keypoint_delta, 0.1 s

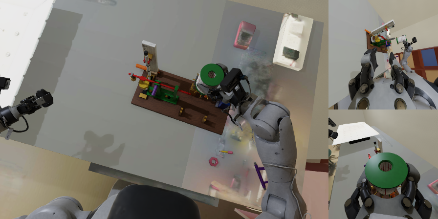R 144 704 270, -74 16 66, 66 0 75, 85. L -395 727 203, 80 24 55, 44 -86 -26, 32. Camera 1031, 0 98 21, 100 0 0

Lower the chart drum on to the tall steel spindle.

R489492520526501530473500470 L500500500502496499498504501
